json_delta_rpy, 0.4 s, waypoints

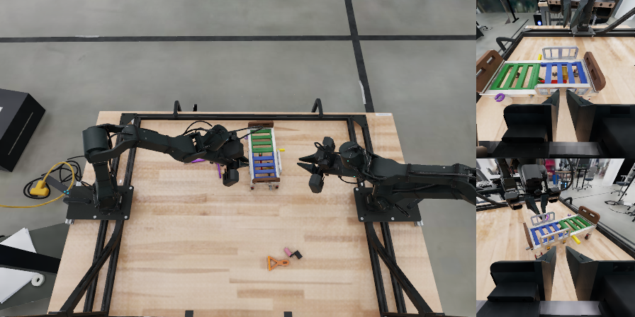R 110 -194 129, 34 82 -46, 92 -38 1, 14. L 123 -10 92, 4 -80 -60, -100 -5 0, 10. Camera -318 14 1017, 44 1 -90, 1 -100 0

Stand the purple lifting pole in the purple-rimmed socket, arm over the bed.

{"right": {"position": {"x": 1.1, "y": 1.1, "z": 2.7}, "rotation": {"roll": 0.1, "pitch": 0.2, "yaw": -0.3}, "grip": 0.17}, "left": {"position": {"x": -1.0, "y": 7.7, "z": 4.3}, "grip": 0.31}}
